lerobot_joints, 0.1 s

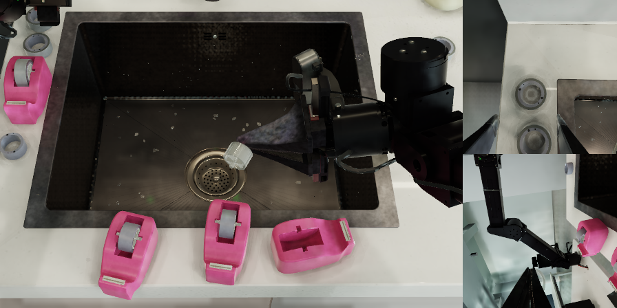R joints 16 89 55 8 -72 69, 298 -37 170, -3 99 -13, -10 -13 -99, 3. L joints -1 138 130 -44 -1 0, 614 287 60, 60 -1 -80, -2 -100 0, 58. Camera -22 -2 686, 51 -2 -86, -3 -100 1
{"right_j1.pos": 16.0, "right_j2.pos": 88.9, "right_j3.pos": 55.0, "right_j4.pos": 7.8, "right_j5.pos": -71.8, "right_j6.pos": 68.9, "right_grip.pos": 4, "left_j1.pos": -0.9, "left_j2.pos": 138.1, "left_j3.pos": 130.5, "left_j4.pos": -44.4, "left_j5.pos": -0.6, "left_j6.pos": -0.2, "left_grip.pos": 66}

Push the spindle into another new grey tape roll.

{"right_j1.pos": 16.0, "right_j2.pos": 88.9, "right_j3.pos": 55.0, "right_j4.pos": 7.8, "right_j5.pos": -71.8, "right_j6.pos": 68.9, "right_grip.pos": 0, "left_j1.pos": -0.9, "left_j2.pos": 145.8, "left_j3.pos": 142.8, "left_j4.pos": -48.7, "left_j5.pos": -0.5, "left_j6.pos": -0.2, "left_grip.pos": 66}
